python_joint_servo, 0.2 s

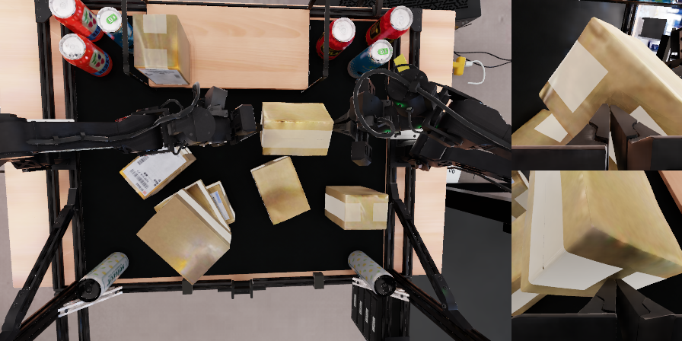R joints -29 51 30 -29 -24 -4, 57 -207 139, -8 72 -69, 95 -16 -27, 0. L joints 7 105 54 24 0 -96, 56 -42 133, 10 -89 -45, 15 -43 89, 0. Camera 6 6 751, -8 -7 -99, 0 -100 7
right.servo_j([-0.504, 0.882, 0.524, -0.504, -0.428, -0.067])
right.gripper.move(0.000)
left.servo_j([0.118, 1.833, 0.943, 0.416, 0.003, -1.669])
left.gripper.move(0.000)

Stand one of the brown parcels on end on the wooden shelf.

right.servo_j([-0.417, 1.012, 0.462, -0.234, -0.348, 0.370])
left.servo_j([0.136, 1.796, 0.866, 0.399, -0.054, -1.947])
